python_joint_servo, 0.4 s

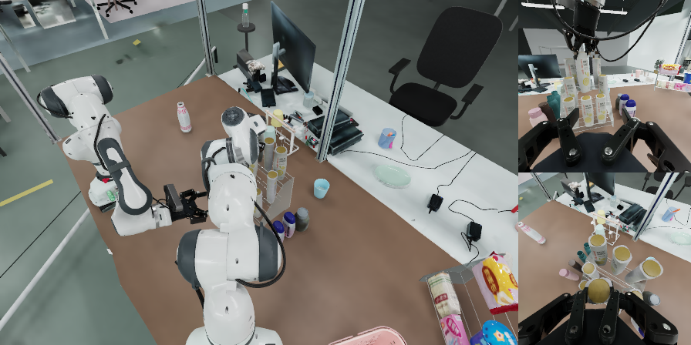R joints 49 7 1 -105 -11 142 23, 478 9 392, 42 29 -86, 56 -83 -1, 41. L joints -75 13 -16 -127 92 104 -138, 234 -41 291, 95 -20 -22, -20 -98 0, 88. Camera -54 -692 1262, 42 51 -76, 78 -63 0
right.servo_j([0.853, 0.121, 0.013, -1.838, -0.198, 2.471, 0.404])
right.gripper.move(0.041)
left.servo_j([-1.310, 0.232, -0.285, -2.216, 1.604, 1.811, -2.401])
left.gripper.move(0.088)

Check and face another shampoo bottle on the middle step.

right.servo_j([0.914, 0.228, -0.035, -1.665, -0.390, 2.308, 0.824])
right.gripper.move(0.001)
